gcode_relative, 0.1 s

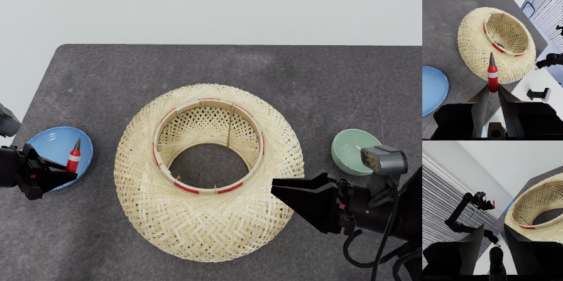R 167 -104 312, 30 95 -7, 61 -25 -75, 40. L 224 243 246, 27 -62 -74, -65 -68 34, 17. Camera 0 0 700, 54 -1 -84, -1 -100 1

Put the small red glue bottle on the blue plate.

T1 G91 G1 X0.0 Y0.0 Z0.0 A0.0 B0.0 C0.0 S42.1
T2 G91 G1 X5.5 Y10.8 Z-3.6 A2.7 B0.1 C0.1 S0.0
